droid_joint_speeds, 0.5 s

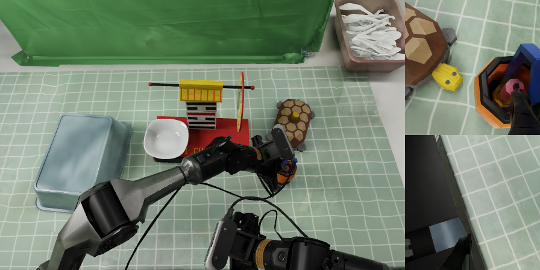R joints 74 56 -45 -1 47 2, 77 -54 202, 17 54 -82, 95 -30 0, 92. L joints -56 125 -102 -23 31 32, 293 -216 113, 19 -68 -71, -96 -27 0, 9. Camera 6 -30 848, 45 2 -89, 2 -100 -2

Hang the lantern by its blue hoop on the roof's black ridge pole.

[0.00, 0.00, 0.00, 0.00, 0.00, 0.00, 0.07, -0.02, -0.35, -0.07, 0.58, 0.25, -0.85, 1.00]
